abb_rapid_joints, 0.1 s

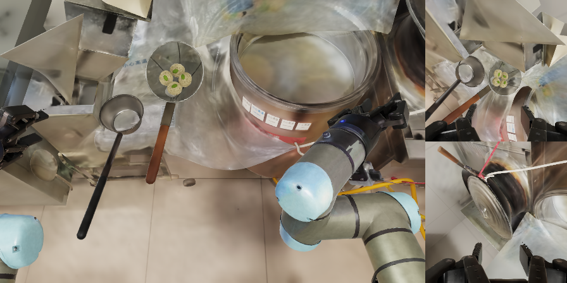R joints 93 -116 133 -176 -134 -32, 406 -336 1152, 70 -66 -28, 30 62 -72, 52. L joints 91 -128 127 -135 -107 123, 381 371 1102, 70 -27 -67, 49 -50 71, 59. Camera 64 -17 1681, 44 3 -90, 1 -100 -2
T_ROB_R: MoveAbsJ [92.9,-115.6,133.5,-176.4,-134.3,-32.5], vmax, fine, tool0;
T_ROB_R: g_MoveTo 52.4;
T_ROB_L: MoveAbsJ [91.3,-127.9,127.3,-135.3,-106.6,123.3], vmax, fine, tool0;
T_ROB_L: g_MoveTo 59.1;

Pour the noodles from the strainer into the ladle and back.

T_ROB_R: MoveAbsJ [93.4,-113.9,132.8,-177.9,-134.1,-33.2], vmax, fine, tool0;
T_ROB_R: g_MoveTo 52.1;
T_ROB_L: MoveAbsJ [91.3,-127.9,127.2,-135.2,-106.7,123.3], vmax, fine, tool0;
T_ROB_L: g_MoveTo 59.2;
